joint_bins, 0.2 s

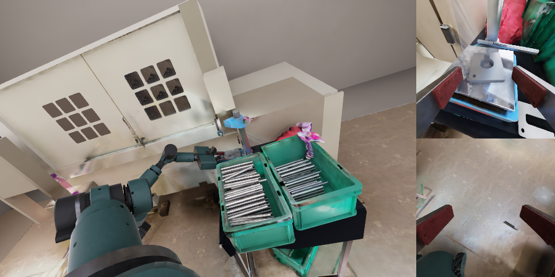R joints 118 -89 73 75 -9 -52 -158, 562 -413 -190, 50 -3 -87, -2 -100 2, 86. L joints -87 -51 54 -98 -90 51 53, 587 690 69, 83 -25 -50, -29 -96 0, 62. Base. Head 58 43. Camera 285 39 644, 32 79 -52, 78 -53 -33

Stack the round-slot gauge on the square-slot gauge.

128 128 128 128 128 128 128 255 128 128 129 128 128 127 128 183 128 128 128 128 128
